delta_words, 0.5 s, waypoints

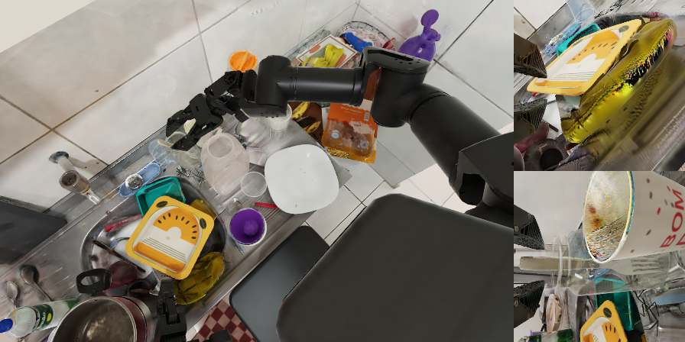R -242 653 311, -80 49 -36, 42 1 -91, 39. L -251 751 -63, -40 62 67, -29 61 -74, 27. Camera 925, 0 95 32, 100 0 0

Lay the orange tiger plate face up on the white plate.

R right 27 up 38 away 12 tipaway 0 open 1 L left 16 down 31 away 28 tipaway 1 tipleft 3 open 1
